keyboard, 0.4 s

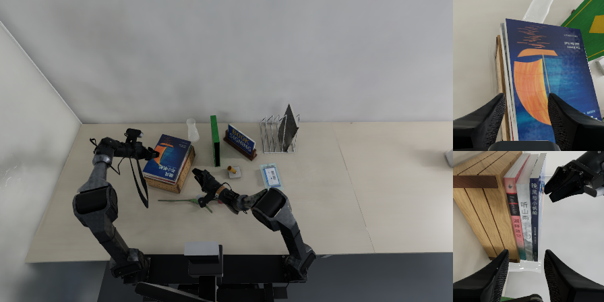R -119 920 452, -75 15 65, -10 -99 11, 41. L -319 888 539, 46 79 40, 86 -31 -40, 51. Camera 1043, 1 85 53, 100 -1 0

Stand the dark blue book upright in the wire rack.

L> d1 f4 s1 x1
